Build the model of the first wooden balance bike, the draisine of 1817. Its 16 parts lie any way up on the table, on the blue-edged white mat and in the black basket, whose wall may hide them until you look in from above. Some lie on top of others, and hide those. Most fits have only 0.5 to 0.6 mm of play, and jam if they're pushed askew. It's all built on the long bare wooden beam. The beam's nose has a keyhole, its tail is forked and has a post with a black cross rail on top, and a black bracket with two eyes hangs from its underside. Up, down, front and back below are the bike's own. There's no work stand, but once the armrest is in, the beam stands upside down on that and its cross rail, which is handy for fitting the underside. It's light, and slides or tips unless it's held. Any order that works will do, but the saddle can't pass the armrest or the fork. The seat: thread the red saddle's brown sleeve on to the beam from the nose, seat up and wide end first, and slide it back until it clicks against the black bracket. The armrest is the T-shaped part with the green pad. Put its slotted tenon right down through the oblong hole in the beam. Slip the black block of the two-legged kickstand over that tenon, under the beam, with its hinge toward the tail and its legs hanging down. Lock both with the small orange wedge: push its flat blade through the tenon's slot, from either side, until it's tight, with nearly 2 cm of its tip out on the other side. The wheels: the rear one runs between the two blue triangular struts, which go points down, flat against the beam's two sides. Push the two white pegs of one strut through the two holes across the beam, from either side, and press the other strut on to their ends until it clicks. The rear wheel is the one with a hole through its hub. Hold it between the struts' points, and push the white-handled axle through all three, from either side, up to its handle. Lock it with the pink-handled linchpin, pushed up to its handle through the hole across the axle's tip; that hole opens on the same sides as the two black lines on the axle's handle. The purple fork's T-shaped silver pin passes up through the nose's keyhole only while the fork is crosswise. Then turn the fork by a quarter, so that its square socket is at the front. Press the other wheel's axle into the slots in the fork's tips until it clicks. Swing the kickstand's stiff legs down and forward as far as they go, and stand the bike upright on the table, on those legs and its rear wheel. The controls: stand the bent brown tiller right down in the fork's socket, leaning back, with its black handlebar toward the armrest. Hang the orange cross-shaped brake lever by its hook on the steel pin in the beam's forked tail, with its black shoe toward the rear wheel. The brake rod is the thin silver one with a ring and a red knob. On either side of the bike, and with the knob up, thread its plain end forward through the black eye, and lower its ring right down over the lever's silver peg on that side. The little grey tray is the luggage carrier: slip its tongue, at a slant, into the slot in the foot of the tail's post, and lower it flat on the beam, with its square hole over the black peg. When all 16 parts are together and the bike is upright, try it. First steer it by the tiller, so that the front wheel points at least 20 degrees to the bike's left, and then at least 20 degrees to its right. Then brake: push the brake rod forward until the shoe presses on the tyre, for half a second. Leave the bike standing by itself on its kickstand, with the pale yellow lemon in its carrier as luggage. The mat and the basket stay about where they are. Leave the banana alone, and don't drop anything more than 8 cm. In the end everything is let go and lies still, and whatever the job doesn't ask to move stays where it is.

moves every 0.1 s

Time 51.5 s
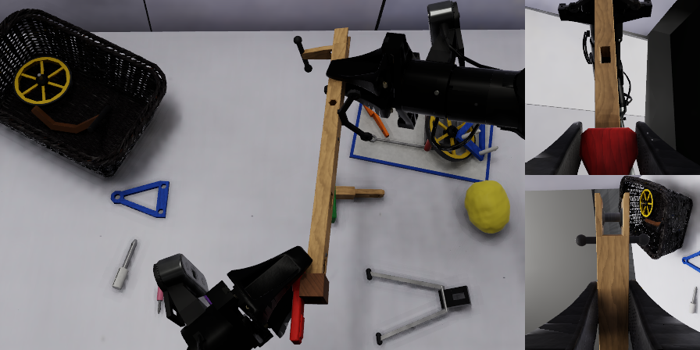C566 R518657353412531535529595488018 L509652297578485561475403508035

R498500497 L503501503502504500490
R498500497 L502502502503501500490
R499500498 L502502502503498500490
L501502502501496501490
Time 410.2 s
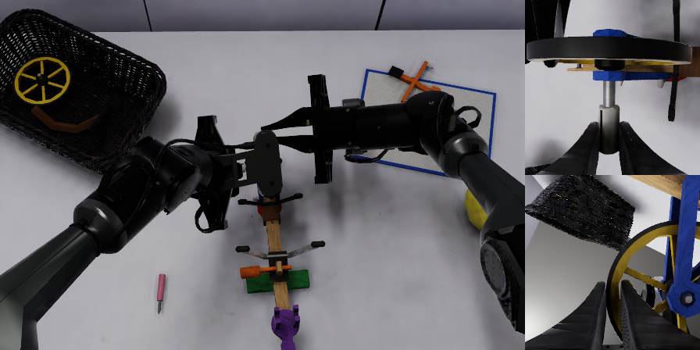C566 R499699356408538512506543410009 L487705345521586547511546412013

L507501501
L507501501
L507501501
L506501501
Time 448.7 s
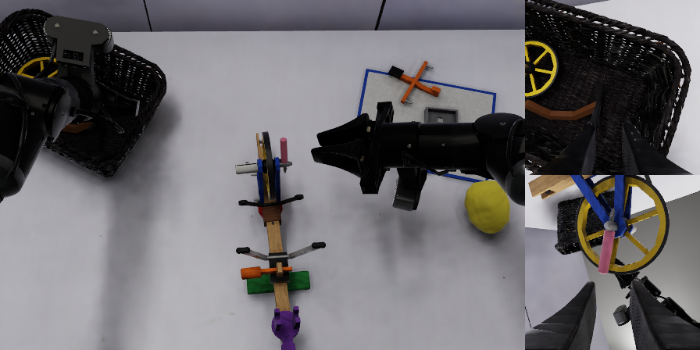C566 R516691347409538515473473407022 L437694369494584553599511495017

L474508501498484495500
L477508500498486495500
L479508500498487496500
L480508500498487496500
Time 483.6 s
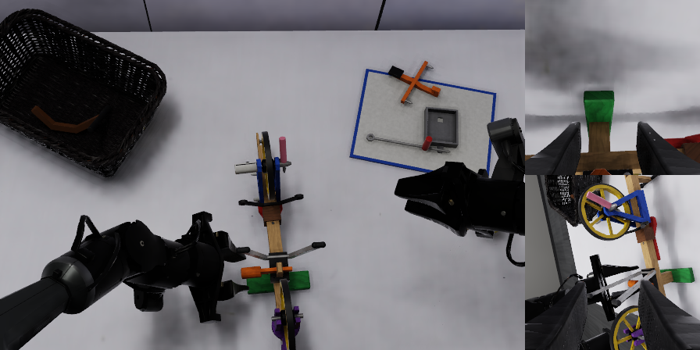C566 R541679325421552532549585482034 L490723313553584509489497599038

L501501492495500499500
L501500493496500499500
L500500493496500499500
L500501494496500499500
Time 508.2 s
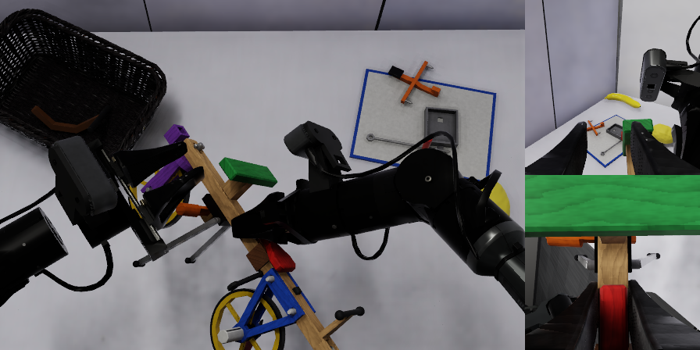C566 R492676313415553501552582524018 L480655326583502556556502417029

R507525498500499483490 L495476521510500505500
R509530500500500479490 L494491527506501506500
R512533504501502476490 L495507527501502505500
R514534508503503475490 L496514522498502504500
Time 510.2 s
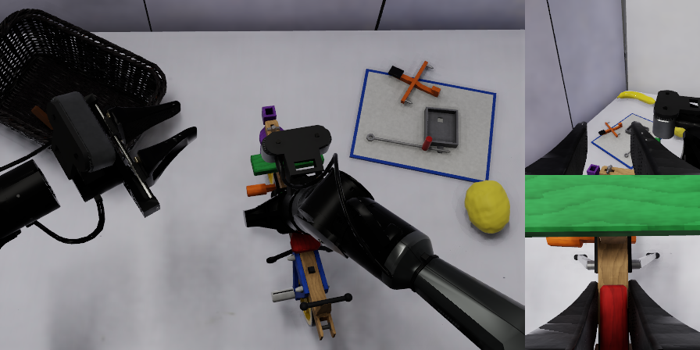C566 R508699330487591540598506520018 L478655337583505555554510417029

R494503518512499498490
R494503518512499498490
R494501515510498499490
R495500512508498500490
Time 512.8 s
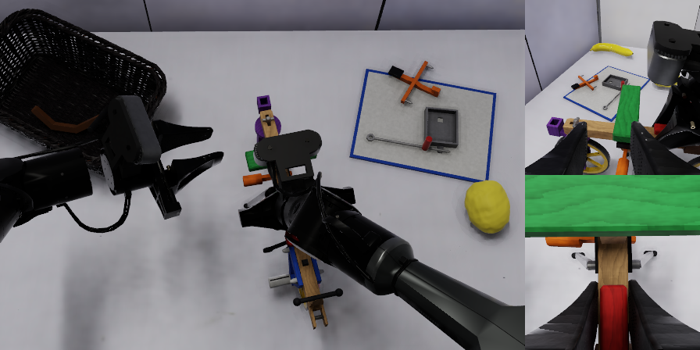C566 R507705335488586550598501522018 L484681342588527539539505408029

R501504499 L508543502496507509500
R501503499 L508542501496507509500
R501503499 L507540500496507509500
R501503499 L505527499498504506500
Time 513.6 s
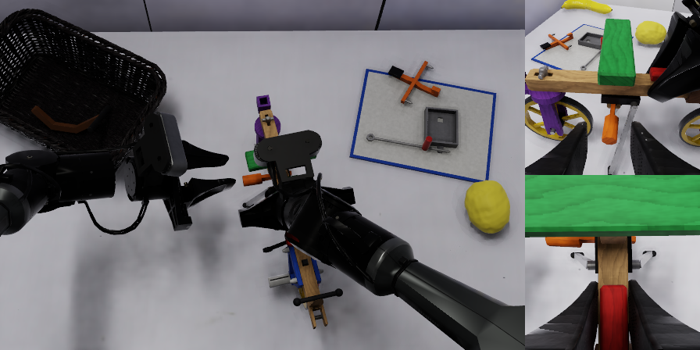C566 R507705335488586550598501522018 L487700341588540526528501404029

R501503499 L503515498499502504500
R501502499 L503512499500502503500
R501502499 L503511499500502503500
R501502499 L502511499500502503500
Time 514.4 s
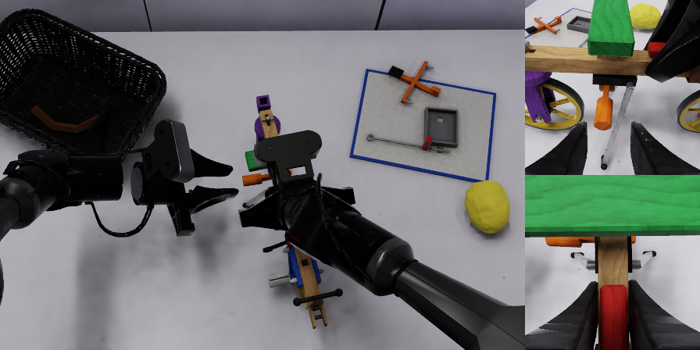C566 R507705335488586550598501522018 L488706340588544521524499403029

R501502499 L502503499
L501503500
L501502500
hold
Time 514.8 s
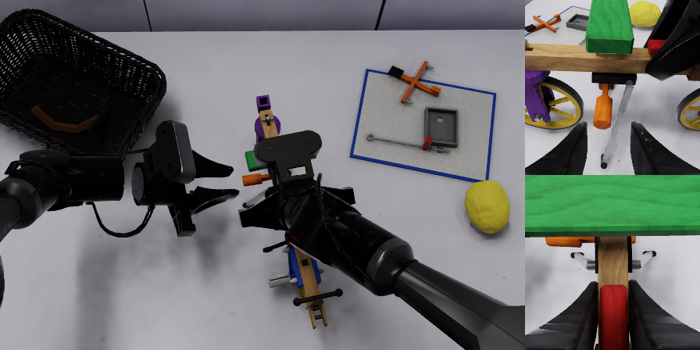C566 R507705335488586550598501522018 L488707340587545521524499403029

hold
hold
hold
hold
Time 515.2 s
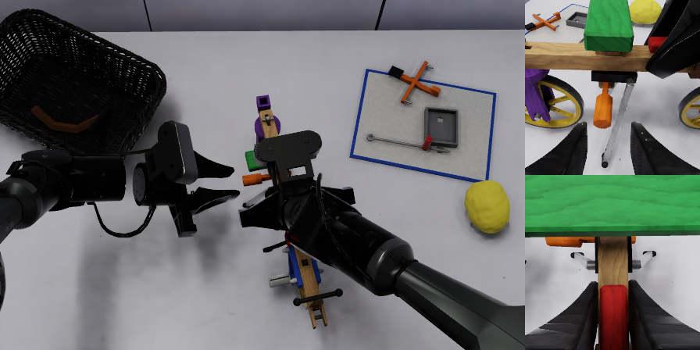C566 R507705335487586550598501522018 L488707340587545521523500403029

hold
L504501502
L506503503
L508505504
L508506506
L505505506
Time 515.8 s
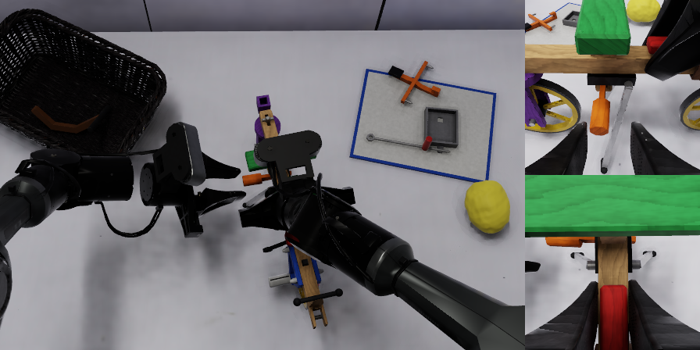C566 R507705335487586550598501522018 L490709340587546520522501402029

L505504506
L505504506
L507504506
L505503505
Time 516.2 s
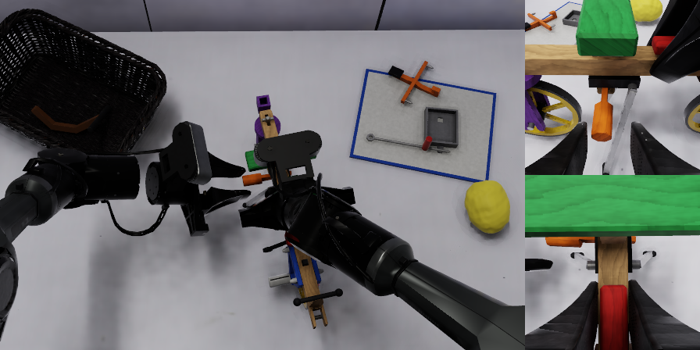C566 R507705335487586550598501522018 L492710341586546520522501403029

L503502505
L501501504
L500501503
L500501503
L500501503
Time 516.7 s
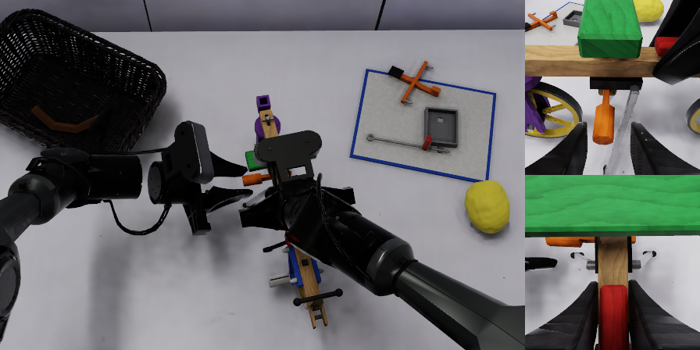C566 R507705335487586550598501522018 L492710342587546521523501403029

L500501503
hold
hold
hold
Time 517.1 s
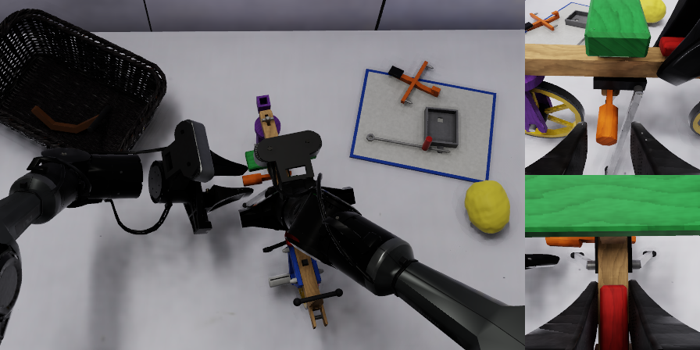C566 R507705335487586550598501522018 L493710342587545521523501403029

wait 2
L502501501
L505502502
L505502501
L506502501
L507503501
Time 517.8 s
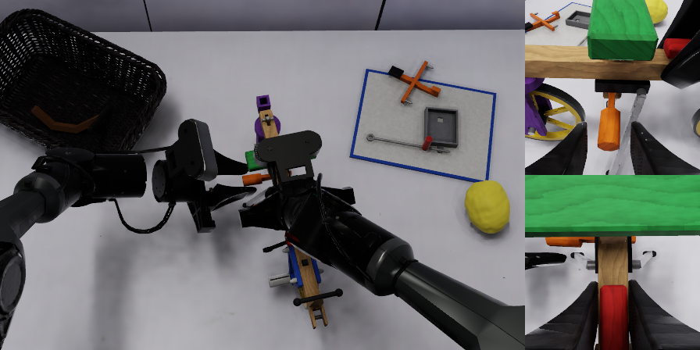C566 R507705335487586550598501522018 L494711343587545521524500403029

L505502501501500500471
L504502500501500500471
L502501500501500500485
L501501500500499500487
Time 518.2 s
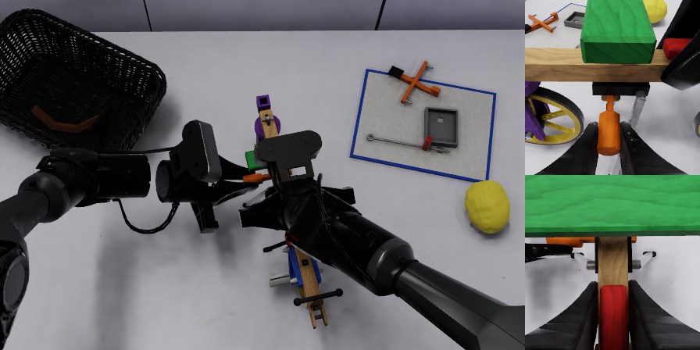C566 R507705335487585550598501522018 L495711343587545521523502403014

L501501500499499500487
L501501500499499500487
hold
hold
hold
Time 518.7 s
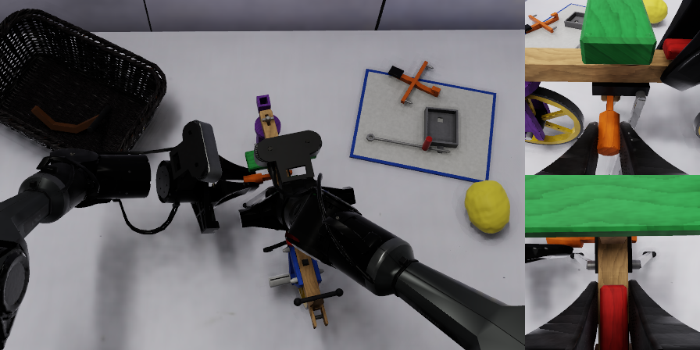C566 R507705335488585550598501522018 L495711343587545521523502403014

hold
hold
L501500500
L502499500
L503499500
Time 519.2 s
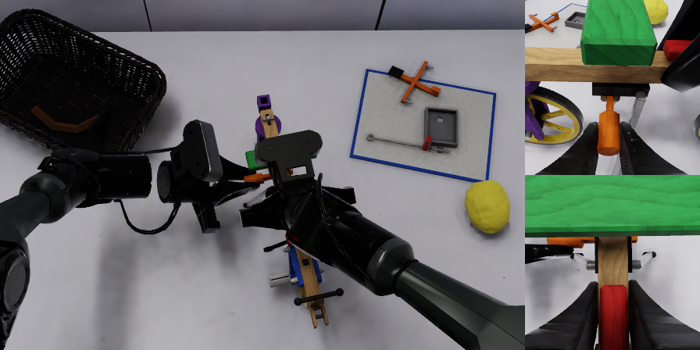C566 R507705335488585550598501522018 L495711343587545522524501403014

L504498500
L504498500
L505498500
L505498500
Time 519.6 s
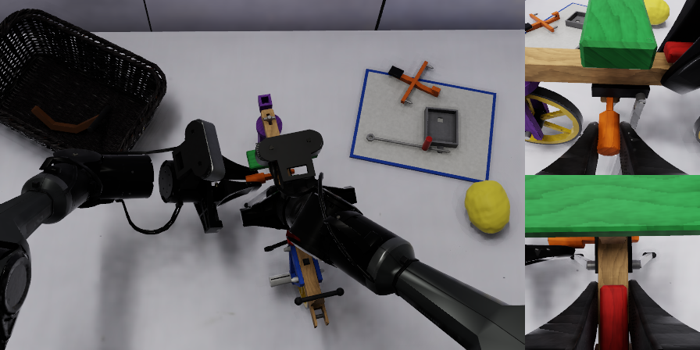C566 R507705336488585550598501522018 L496711343586545522524500403014

L506498500
L505498500
L504498500
L504498500
R498500499 L504498500
L503498500
R498499499 L503498500
R498499499 L503498500
L503498500
R498500499 L503498500
L503498500
L503498500
L503498500
L503498500
R498500499 L504497500
R498499499 L504497500
R497500499 L505497501
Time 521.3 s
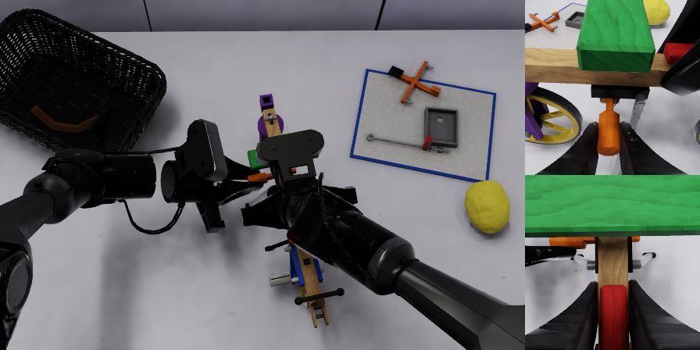C566 R508705336488586550598501521018 L496711343586545522525500403014

R496500499 L505497501
R496500499 L506496501
R495499499 L506496501
R494499499 L505496501
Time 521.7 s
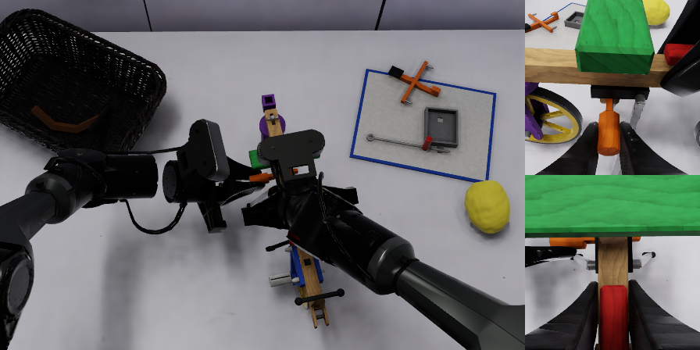C566 R508705336489586550598500520018 L497711343586546522524500403013

R494500499 L505496502
R494500499 L504496501
R494500499 L504496501
R494500499 L504496501
R494499499 L504496501
R494499499 L504496501
R494500499 L504496501
R494500499 L504496501
R494499499 L504496501
R494499499 L504496501
R494500499 L504496501
R494500499 L504496501
R494499499 L504496502
R494499499 L504495502
R494500499 L504494502
R494500499 L504493502
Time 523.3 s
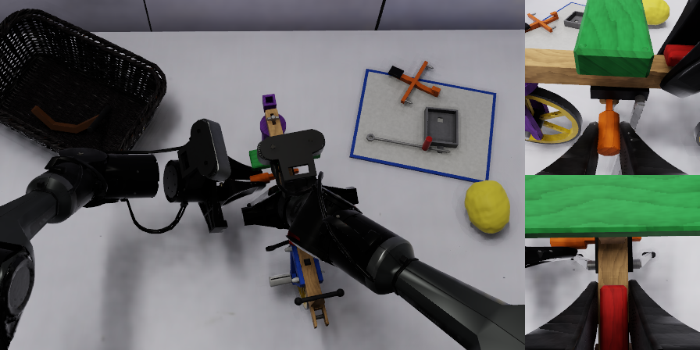C566 R508705336490586550598500520018 L497711343586546522524500403013

R494499499 L505493503
R494499499 L505493503
R494499499 L505493503
R494499499 L504493502
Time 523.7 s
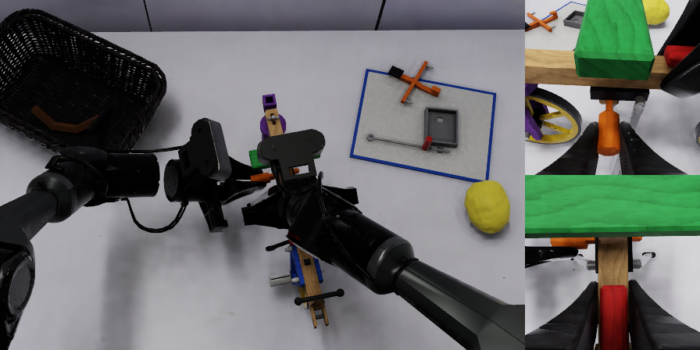C566 R508705336490586550598500519018 L498711343586546521524500403013

R494500499 L504493502
R494499499 L504494502
R494499499 L504494502
R494500499 L504494502
R494500499 L504493502
R494499499 L504493502
R494499499 L504493502
R494499499 L504494502
R494499499 L504493502
R494500499 L504493502
R494499499 L504494502
R494499499 L505493503
R494499499 L505493503
R493499499 L506492503
R493500499 L506492503
R493499499 L506492503
R493499499 L505492503
R493499499 L505492503
R493499498501498501490 L505492503
R493499499501498501490 L505492503
R493499499501498501490 L505492503
R493499499501497501490 L505492503
R493500498501497501490 L505492503
R493499499501497501490 L505492503
R493499499501498501490 L505492503
R493499499501497501490 L505492503
R493499499501497502490 L505492503
R493499499501497501490 L505492503
R492500498501497501490 L505492503
R492499498501497501490 L506491504
R492499498501498501490 L506491504
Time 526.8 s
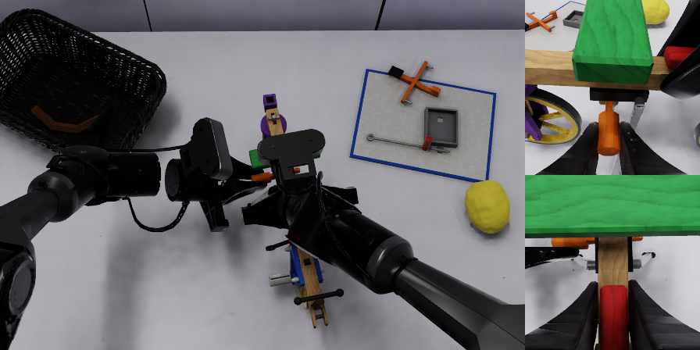C566 R508705336490586550598500519018 L498711343586547521524500403013

R492499498501498501490 L506491504
R492499498501497501490 L506491504
R491499498501497502490 L506491504
R491499498501497502490 L506491504
R491499498501497501490 L506491504
R491499498501497501490 L506491504
R491499498501497502490 L506491504
R491499498501497502490 L505491504
R491500498501497501490 L505491504
R491499498501497502490 L505491504
R491499498501497502490 L505491504
R491499498501497502490 L505491504
R491499498501497502490 L505491504
R491499498501497502490 L505491504
R492499499501497501490 L504493503
R493499499501497502490 L503494503
R494499499501497502490 L501496502
R495499499501497502490 L499498501
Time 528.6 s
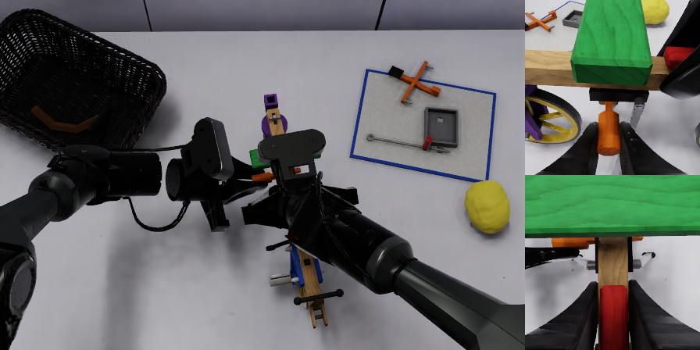C566 R508705336490586550598500519018 L498711343586547521524500403013

R496499499501497502490 L497499501
R496499500501497501490 L496499500
R496500500501497501490 L496499500501500498514
R496499500501497502490 L496499500501500498512
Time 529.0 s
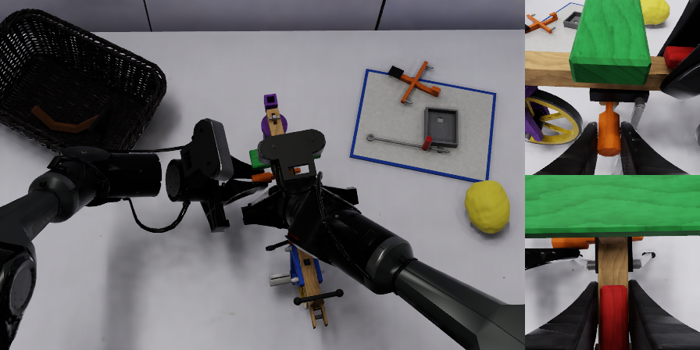C566 R508705335490586550598500520018 L498711344586546522524501403020

R496499500501497502490 L496499500500500498509
R501499503 L496500498
R503499505 L496500499
R503500505 L496499499
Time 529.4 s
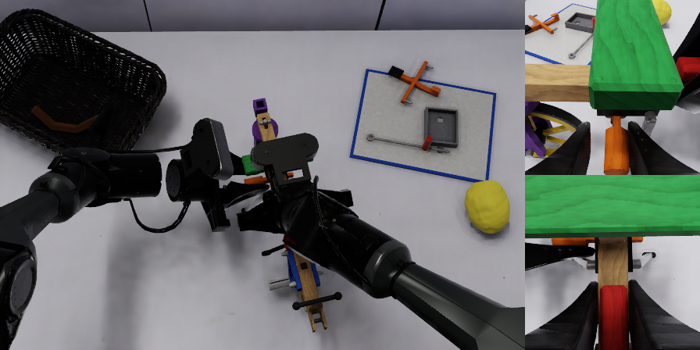C566 R506705334488586550597501523018 L498711344586546522525501403025

R504499505 L497499498
R504500505 L498499498
R504500504 L499499498
R503500503 L500499498
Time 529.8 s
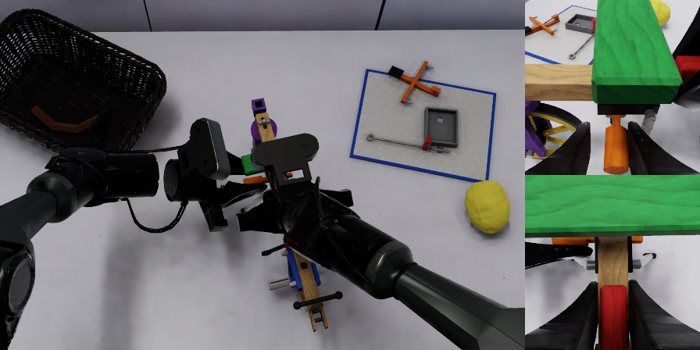C566 R506705334487586550597501524018 L497711344587545522524501403025

R503500503
R502500503
R502500503
R502500502
R502500502
R502500501
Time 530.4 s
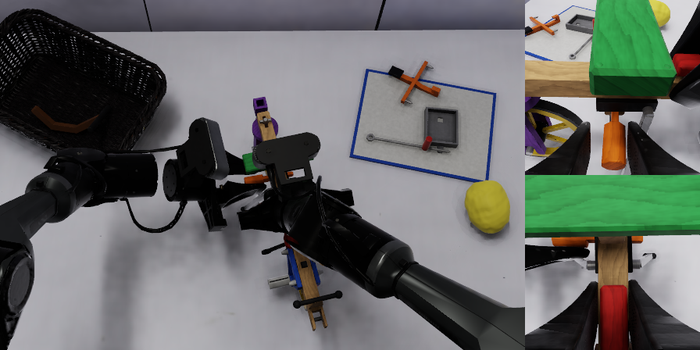C566 R506705335486585550597502523018 L497711344587545522524501403025

hold
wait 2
R501500500500500499514
R501500500500500499513
R501500500500500499511
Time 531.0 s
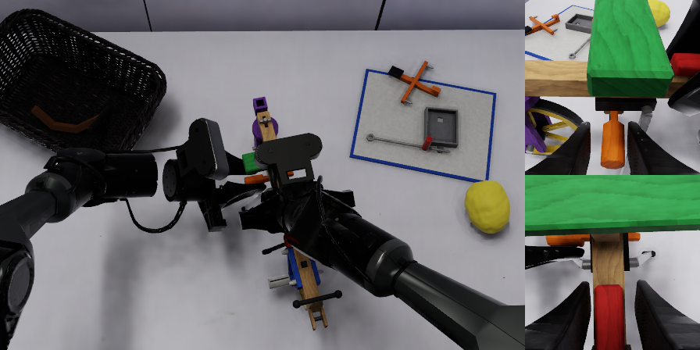C566 R507706335487586550598502521029 L497711344587545522524501403025

R499496500
R498495500
R498495500
R499495500
R498495500
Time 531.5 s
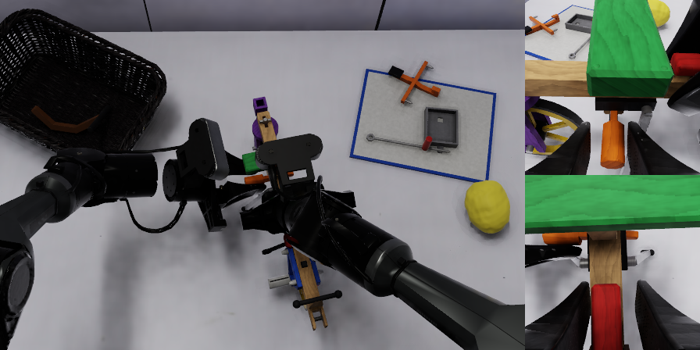C566 R507707335488586549598502521030 L497711343587545522524501403025

R498495500
R498496500
R498496501
R499497501
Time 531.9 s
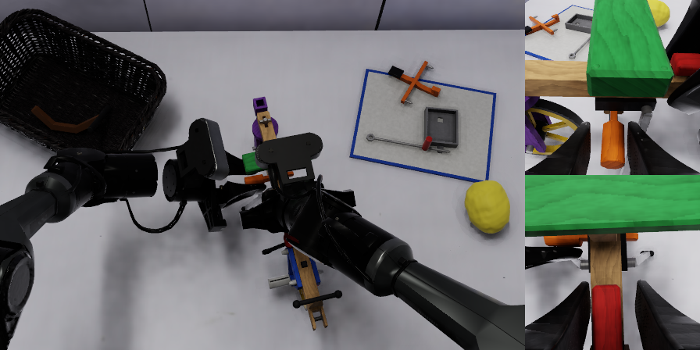C566 R507706335488586550598502521030 L497711343587545522524501403025

R499498501
hold
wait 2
R501492494 L490495498
R503483488 L481490495
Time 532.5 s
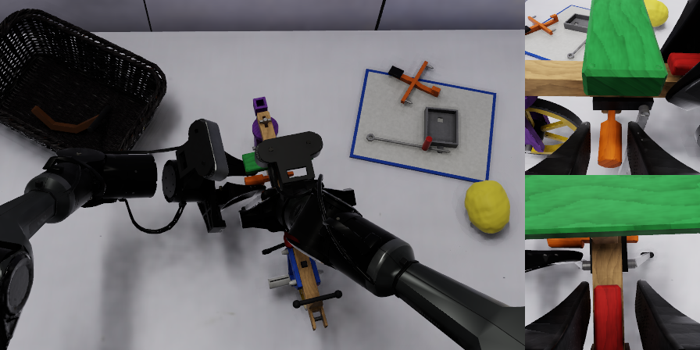C566 R507704334487586550598502521030 L496710343587545521524500403025

R505471484 L473484495504499501500
R508466483499500499500 L469480497507499501500
R507473487 L477483498507499501500
R507476503496500498493 L487487501511500502500
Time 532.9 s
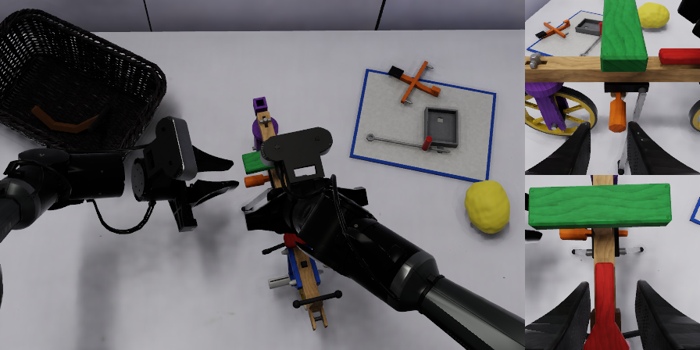C566 R509693331488585551598500522028 L487705342586544525526506403025

R507479518494499497493 L495490504514499503500
R509478527493498496500 L499490506516499504500
R514481530492497496500 L498490511518497504495
R516483529491495496500 L497491513518496505495
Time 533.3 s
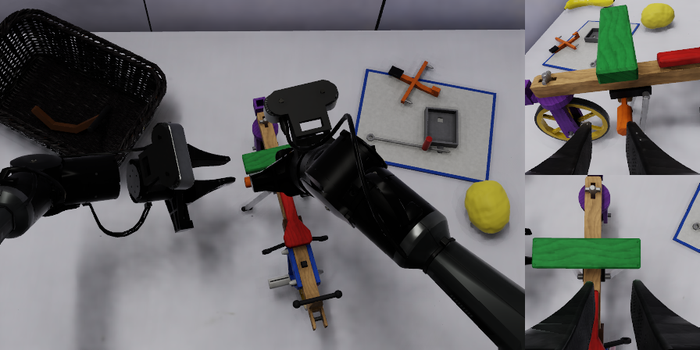C566 R511683340489588547597499525024 L487701343585541532524522406022

R515484527491494497500 L497492513517496505500
R517495529491490499500 L496491513518496507500
R518506532490486500500 L495490513520496508500
R514513526491488500500 L495492511516496507500
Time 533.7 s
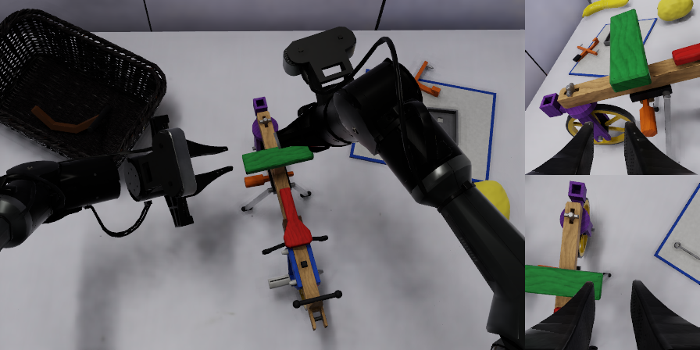C566 R518678350486591539593499536024 L486698346582539542524542413020

R513522524492488501500 L494494510514496507500
R513528524493488502500 L494494509514495507500
R515532528494486503500 L493494509515495508500
R518534530495486504500 L492494509515495509500
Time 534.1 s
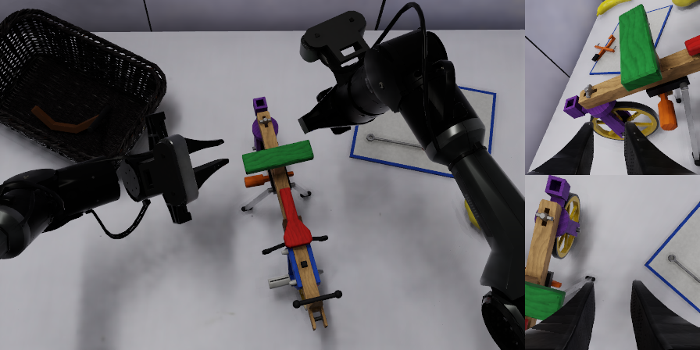C566 R523686358480593530587503549024 L484696348579537550523557421020

R520533530497487505500 L491494509515495509500
R520531530498487506500 L491494509514495510500
R521528530500488507500 L490494508514495510500
R522527530501489508500 L489495507514495511500
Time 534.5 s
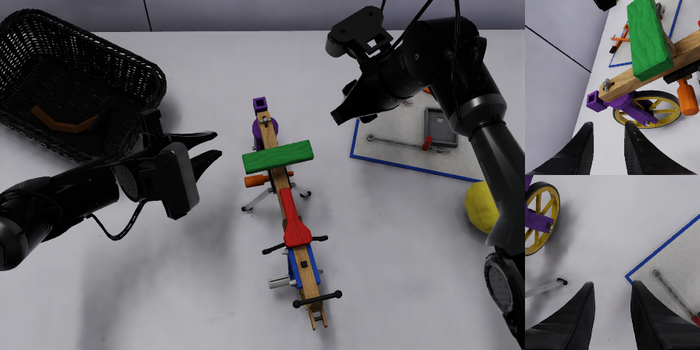C566 R531695366472593523578509561024 L482694350574535558520571433020

R523527530502489509500 L489496506513495511500
R525527530503490509500 L488496506513495512500
R527526529505491509500 L487496505512495512500
R528525528505492508500 L487497505512495512500
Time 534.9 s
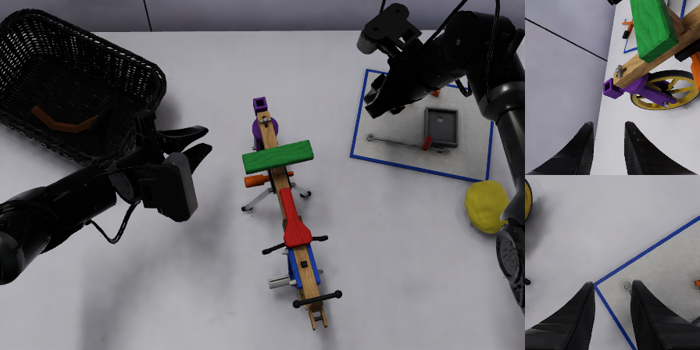C566 R540703374462590522569513571024 L478692351568534566513582445020

R530524527506492508500 L486498503511495513500
R531523526507493508500 L486499502511495513500
R532523525508493509500 L486499502510495514500
R534523524509494508500 L488497502510495513500
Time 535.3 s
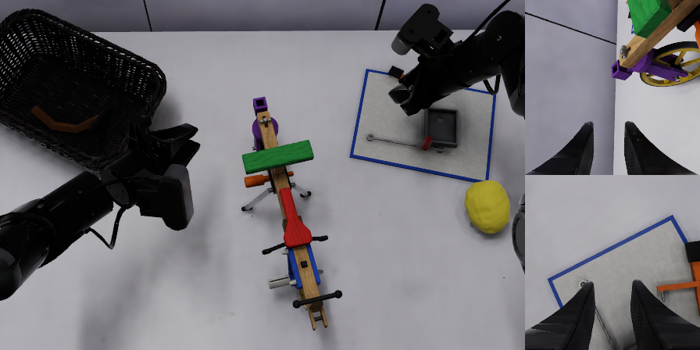C566 R551710381453585524561512578024 L475691351561533572503590456020

R535522523509495508500 L489496502511495513500
R535521521509496507500 L491496502511495512500
R524515515507498506500 L493498502507496509500
R522513513507499505500 L494498501506495509500
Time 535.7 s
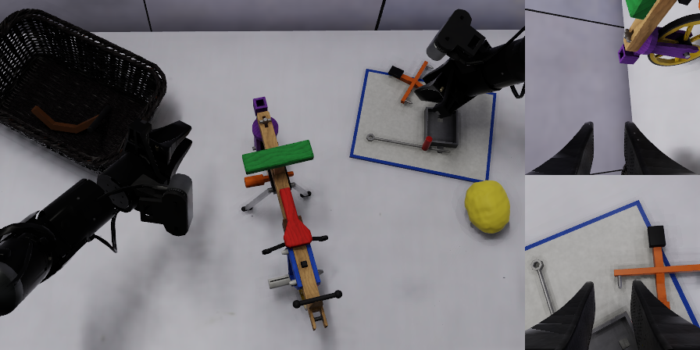C566 R561716386447580528556508583024 L472690351555531578494594467020

R519512512507499505500 L494499500506495509500
R520513512506499505500 L494499499506495510500
R520513511505500504500 L494500500505496509500
R516510509504501504500 L495500500504497507500
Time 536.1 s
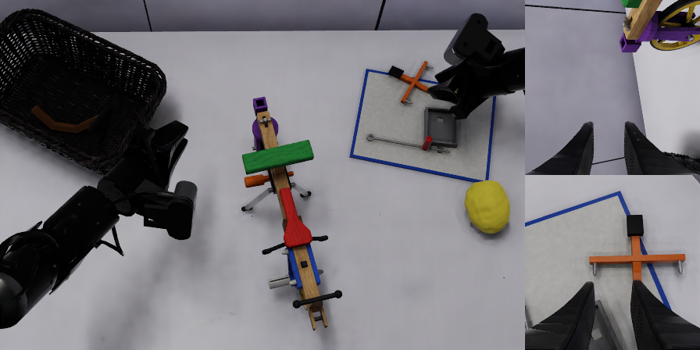C566 R567719388444577531553504585024 L471689351549529582486596474020

R512508507503501503500 L496501500502498504500
R510507506503501503500 L498501500
R510507506503501503500
R510507506503502503500
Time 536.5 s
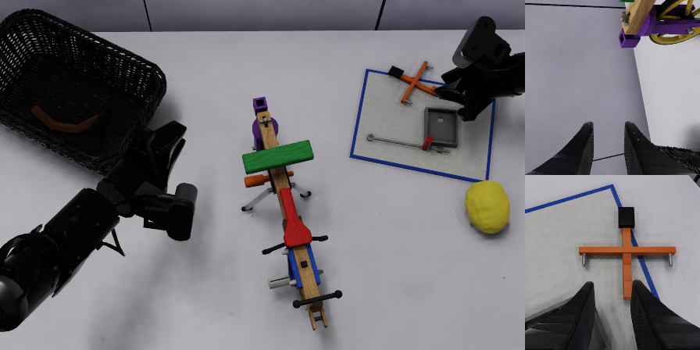C566 R570720389443575533551502586024 L471689351548529583484596476020

R511507506502502503500
R511507506502502503500
R509507505502502503500
R506506503501502503500
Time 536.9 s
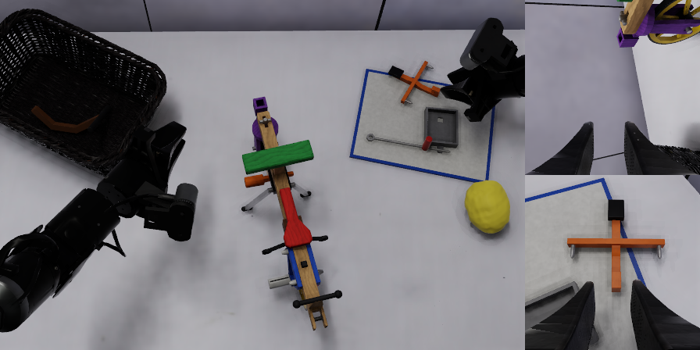C566 R573721390443574535551499586024 L470689351547530583484595475020

R503505502500502503500
R502505502499503503500
R502505502499503503500
R502505502499503503500
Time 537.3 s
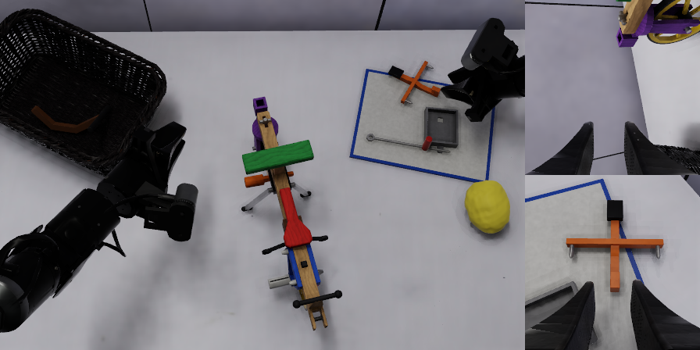C566 R573722390442574535551500586024 L470689351547530583484595475020

R502505502499502502500
R501503501
hold
hold
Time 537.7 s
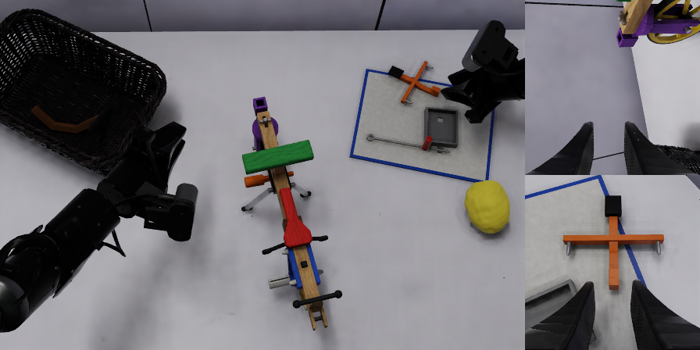C566 R573723390441573535552501585024 L470689351547530583484595475020

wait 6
R494504503
R490507506
R486510506499500499500
R487510504
